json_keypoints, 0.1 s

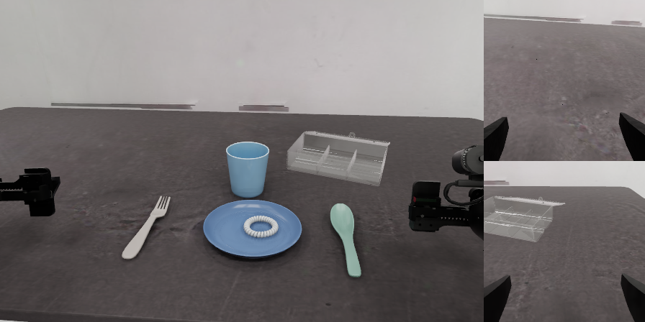R 234 -314 99, 97 -6 -24, -6 -100 2, 88. L 230 287 93, 96 -4 -27, -2 -100 8, 88. Camera -234 -62 359, 90 7 -42, 8 -100 0
{"right": {"points": [118.3, -306.8, 128.8, 237.6, -260.6, 98.2, 231.2, -368.1, 100.8]}, "left": {"points": [115.1, 291.5, 126.2, 229.4, 233.1, 97.4, 231.4, 340.6, 89.2]}}

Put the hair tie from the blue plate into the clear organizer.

{"right": {"points": [120.8, -296.5, 133.3, 238.0, -271.0, 99.1, 233.1, -339.1, 99.4]}}
